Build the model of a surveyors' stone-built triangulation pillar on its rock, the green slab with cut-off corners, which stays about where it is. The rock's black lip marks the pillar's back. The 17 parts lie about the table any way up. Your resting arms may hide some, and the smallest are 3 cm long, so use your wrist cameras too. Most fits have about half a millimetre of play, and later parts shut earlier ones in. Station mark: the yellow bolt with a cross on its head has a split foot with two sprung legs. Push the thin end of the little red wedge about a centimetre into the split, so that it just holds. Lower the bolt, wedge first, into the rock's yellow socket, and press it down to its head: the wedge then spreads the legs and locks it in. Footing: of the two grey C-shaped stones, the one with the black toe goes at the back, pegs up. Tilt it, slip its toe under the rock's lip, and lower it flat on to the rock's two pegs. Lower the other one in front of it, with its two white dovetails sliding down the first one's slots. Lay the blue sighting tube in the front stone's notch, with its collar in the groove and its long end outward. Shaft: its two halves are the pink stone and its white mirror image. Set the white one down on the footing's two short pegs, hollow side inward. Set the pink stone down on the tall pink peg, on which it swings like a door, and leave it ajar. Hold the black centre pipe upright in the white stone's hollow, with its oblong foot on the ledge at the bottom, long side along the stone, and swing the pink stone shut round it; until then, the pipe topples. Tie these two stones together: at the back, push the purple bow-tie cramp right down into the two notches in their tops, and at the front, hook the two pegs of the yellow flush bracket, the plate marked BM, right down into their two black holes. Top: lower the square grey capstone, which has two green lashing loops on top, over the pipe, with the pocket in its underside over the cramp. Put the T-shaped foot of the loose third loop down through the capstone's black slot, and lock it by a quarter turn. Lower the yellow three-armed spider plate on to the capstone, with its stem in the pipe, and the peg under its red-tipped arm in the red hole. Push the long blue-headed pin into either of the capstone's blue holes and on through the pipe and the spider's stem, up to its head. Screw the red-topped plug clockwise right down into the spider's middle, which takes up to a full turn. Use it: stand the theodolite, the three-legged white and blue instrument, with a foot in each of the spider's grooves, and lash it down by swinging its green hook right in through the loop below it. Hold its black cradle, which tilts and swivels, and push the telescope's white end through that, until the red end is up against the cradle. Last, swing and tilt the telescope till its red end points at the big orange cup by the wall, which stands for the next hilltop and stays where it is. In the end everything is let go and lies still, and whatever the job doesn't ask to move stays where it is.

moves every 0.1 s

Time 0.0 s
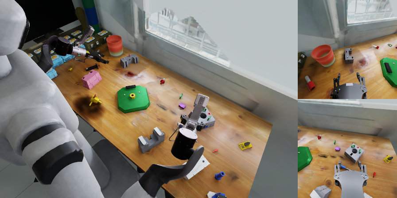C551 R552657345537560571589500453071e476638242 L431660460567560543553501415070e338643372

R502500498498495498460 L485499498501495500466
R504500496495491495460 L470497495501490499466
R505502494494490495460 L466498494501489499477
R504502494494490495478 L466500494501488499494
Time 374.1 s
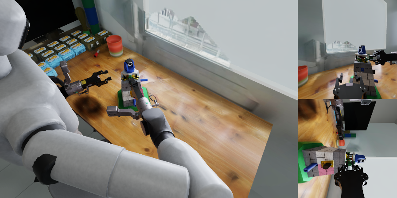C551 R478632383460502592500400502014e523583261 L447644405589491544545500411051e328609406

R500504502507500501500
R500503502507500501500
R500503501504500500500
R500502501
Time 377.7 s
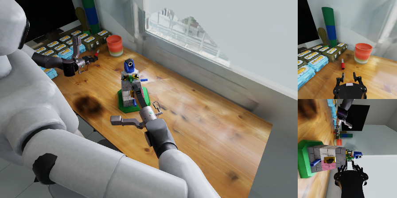C551 R482633375460495591501400495019e521585255 L403669478520537591598498480039e325601408

L492510512498495501500
L492511512498495501500
L494508510499496501500
L496505509
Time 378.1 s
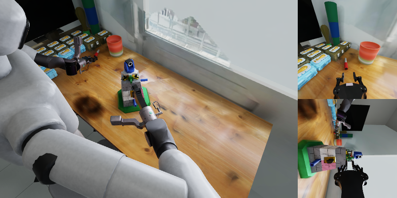C551 R482633375460495591501400495019e521585255 L400673482514539591599499485039e326603408

L497504507499498500500
L497504506499498501500
L498503506499498501500
L498504506
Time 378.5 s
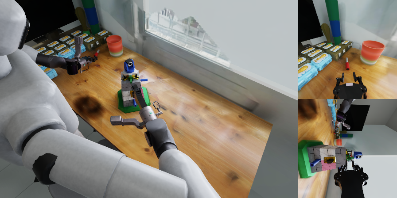C551 R482633375460495591501400495019e521585255 L399675485511540591599500488039e327604408

L498503506499498500500
L499503503
hold
hold
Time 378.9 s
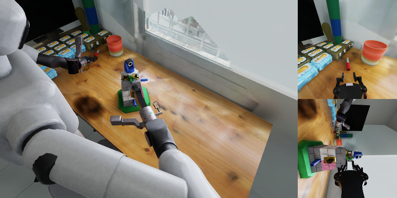C551 R482633375460495591501400495019e521585255 L398676486510541591599500489039e327605408

hold
L501500503
L501501506
L502501507
L502501507500499500500
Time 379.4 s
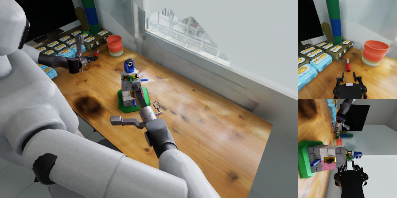C551 R482633375460495591501400495019e521585255 L399676488509541591599500490039e328606408

L502501506
L501502506
L501503507
L501502506
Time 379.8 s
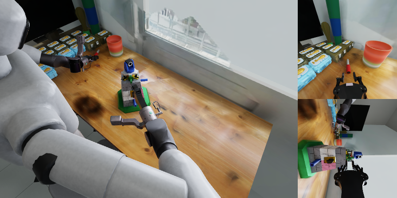C551 R482633375460495591501400495019e521585255 L399677490509541591600500490039e329607408

L501502505
L501502506
L501502505
L501502506
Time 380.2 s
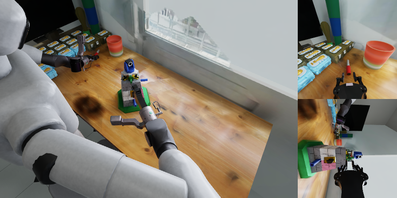C551 R482633375460495591501400495019e521585255 L399678493509541591600500490039e330608408

L501503506
L501502505
L501503505
L502503506
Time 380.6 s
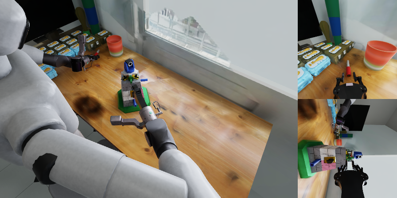C551 R482633375460495591501400495019e521585255 L399679495509541591600500490039e331609409

L501502505
L501502505
L501503506
L501503506
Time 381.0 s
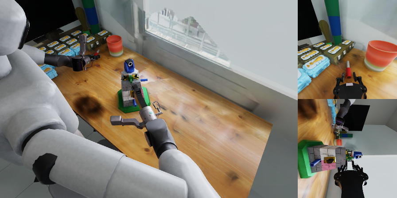C551 R482633375460495591501400495019e521585255 L400680497509541591600500490039e332610409

L501502506
L501502506
L501502505
L501503505
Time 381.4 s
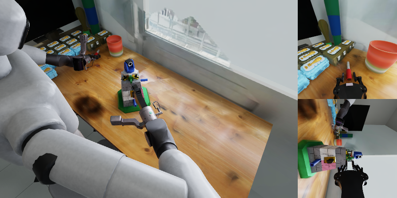C551 R482633375460495591501400495019e521585255 L400680499509541591600500490039e333611409

L501503506
L501502505
L501502503
L501502501
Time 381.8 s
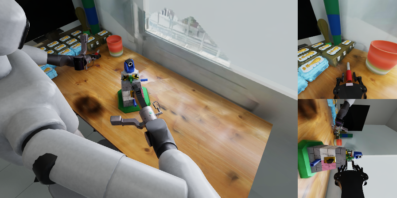C551 R482633375460495591501400495019e521585255 L400681501509541591600500490039e334612409

L501502500
L500503499
L500504499
L500505499
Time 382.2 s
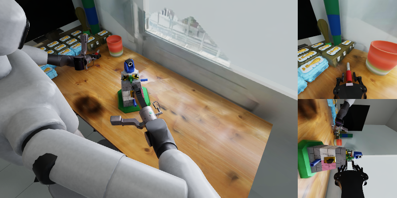C551 R482633375460495591501400495019e521585255 L400681501509540591600500490039e334612409

L500500500
hold
hold
hold
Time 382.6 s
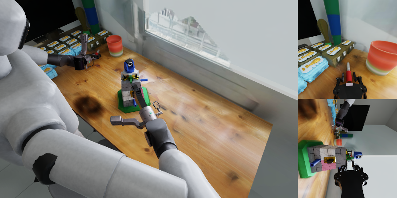C551 R482633375460495591501400495019e521585255 L400681501509541591600500490039e334612409

hold
L501500498501500500461
L501500497501501500461
L501501497500501500474
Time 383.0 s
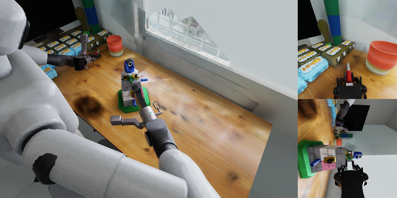C551 R482633375460495591501400495019e521585255 L400681501509540591599500490022e334612409

L500501498500500500479
L500501499500500500479
L500501499500500500479
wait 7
R500487503493503503539 L500479496
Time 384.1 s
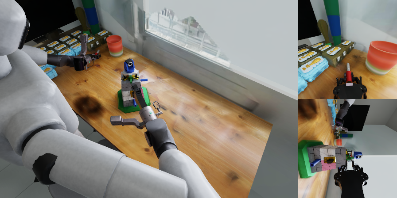C551 R482633375461497592502400498024e520585254 L400680500509541591600500490022e333611409

R500474506487505507539 L500457494
R499465507488505508529 L506453490502507498490
R500469507488505508510 L513462484504514496490
R499472507487505508500 L513473479504517496490
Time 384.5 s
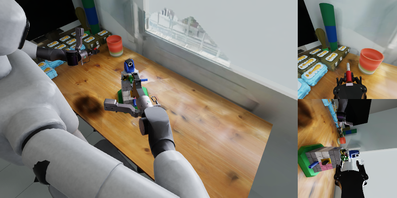C551 R482624378468513594515403519057e518580246 L404665494522538590597497477022e326600409

R499473507487505508500 L513475478504518496490
R499475507488505508500 L512477477504518496490
R499477507488505507500 L513478477504518497490
R499479507487505507500 L513480477504518498490
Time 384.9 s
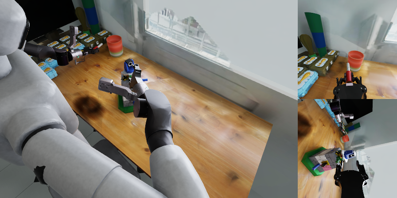C551 R482616380473529592530412537057e517576245 L411656484548531582587493452022e320588407

R499479508487505507500 L513479477504518498490
R498480508487504507500 L513480477503518498490
R498482508487504507500 L514479477503518498490
R499484508487505507500e507493518 L514479477504518498490
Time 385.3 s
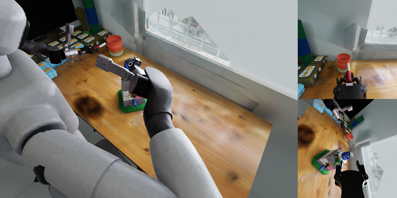C551 R481610383475545586543426551057e519572249 L417648474569526567571493430022e318578405

R500485509487505508500e507493520 L514480477504518499490
R499488509486505509500 L514481477503518499490
R501489509486505508500 L514480477503519499490
R500489508487505507500 L514479477504518500490
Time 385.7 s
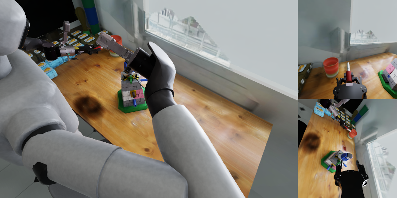C551 R481607385474559576556445562057e521568258 L424642462586523546549494413022e317572404

R501491508487505507500 L514478479505518500490
R500493509486505508500 L516478477504518500490
R501494509486505508500 L516479478504518501490
R500495509486505508500 L516479478504518501490
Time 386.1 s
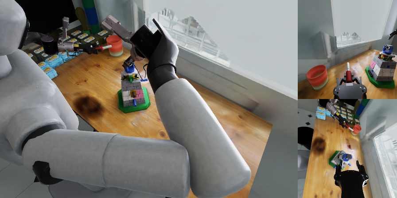C551 R481605387471571564567467567057e522563269 L430635451595522522523498403022e317569403

R500497508486506508500 L516479478503518501490e502495501
R500499508486506508500 L516480478503518502490e502498502
R500501508486505508500e500496529 L516482477503518503490
R500505509486505508500e499497529 L517481476503518502490
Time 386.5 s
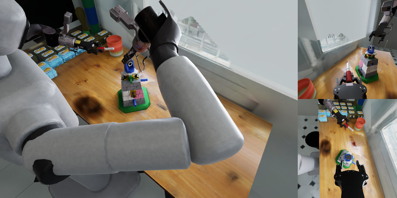C551 R480606390467579551575489566057e522560279 L437629440597526496496501400022e318570404

R499509509485506509500 L519479476503518502490
R500507505491504505500 L519480476503518503490
R501503503 L520479475503517503490
L520479475502517503490
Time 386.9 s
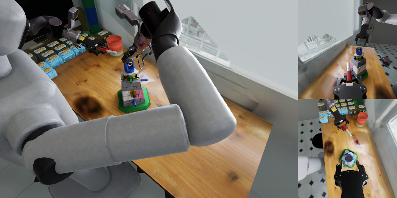C551 R480607392464582544578500563057e521559285 L443623427590533472469502405022e319579406

L520479474502517503490
Re497492499 L514483487501510500490
Re497490499 L514484487501509500490
R502499500 L513489484501511504490
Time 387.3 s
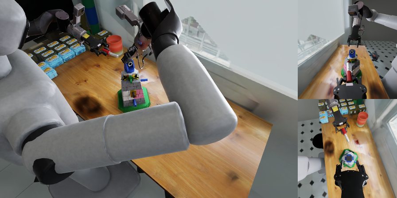C551 R480608391463582544578501563057e521557285 L449620419581538456452500412022e324592410

L514485483501510502490
L514489489501506500490
L512494491500504500490
L510496492500503500490
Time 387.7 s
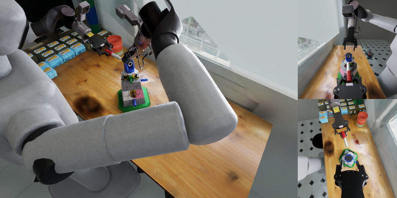C551 R480608391464582544578501563057e521556285 L453617413576540449445500417022e331599413

L508496494500502501490
Re497492499 L507496495500502501490
Re497492499 L506496496
L505497497500501500490
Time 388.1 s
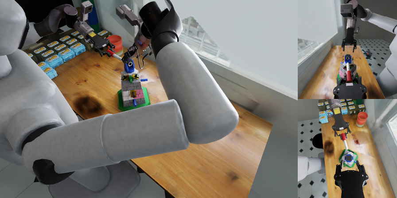C551 R480608391464582544578501563057e520554285 L456616411574541447442499418022e335601415

L505498496501501500490
L506498495501502500490
L504498497
L502498500
